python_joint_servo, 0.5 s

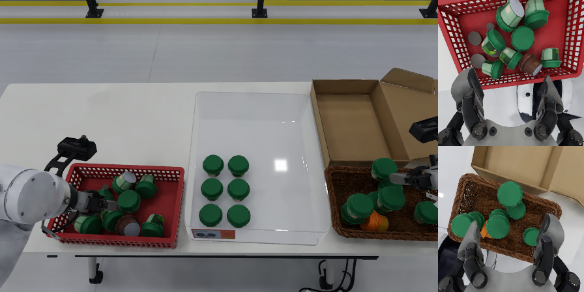R joints -68 -42 88 -95 -38 -12 71, 509 -398 167, 56 18 -81, 31 -95 0, 96. L joints 67 -48 -78 -109 44 12 -88, 442 307 147, 38 -10 -92, -19 -98 3, 96. Camera 153 18 773, 57 2 -82, 1 -100 -2
right.servo_j([-1.179, -0.740, 1.536, -1.653, -0.671, -0.209, 1.247])
right.gripper.move(0.096)
left.servo_j([1.174, -0.837, -1.358, -1.903, 0.773, 0.204, -1.527])
left.gripper.move(0.096)

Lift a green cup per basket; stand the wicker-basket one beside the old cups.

right.servo_j([-1.066, -0.741, 1.406, -1.513, -0.666, -0.274, 1.196])
right.gripper.move(0.076)
left.servo_j([0.687, -0.613, -0.795, -1.493, 0.326, 0.000, -1.528])
left.gripper.move(0.067)
